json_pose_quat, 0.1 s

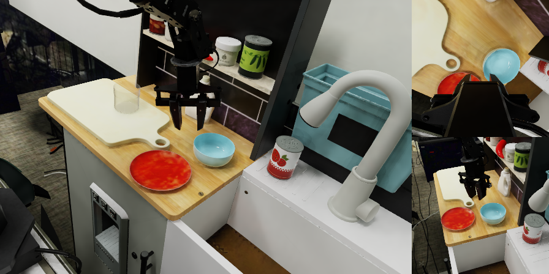R 319 -44 71, 9 -15 -98, 61 -77 17, 27. Camera -10 -318 331, 68 48 -56, 66 -74 16
{"arm": {"position": [0.319, -0.044, 0.071], "rotation": [0.085, 0.941, 0.327, 0.021], "gripper": 0.027}}

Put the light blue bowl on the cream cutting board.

{"arm": {"position": [0.325, -0.047, 0.068], "rotation": [0.090, 0.942, 0.323, 0.025]}}
